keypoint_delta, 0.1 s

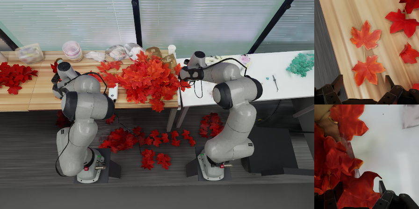R 250 1236 767, -9 100 4, 98 9 -17, 73. L -616 1181 654, -28 95 11, 31 -2 95, 87. Camera 1323, 2 91 41, 100 -2 0

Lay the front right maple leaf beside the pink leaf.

R528504525526507491496496497 L493489473536501508496506516
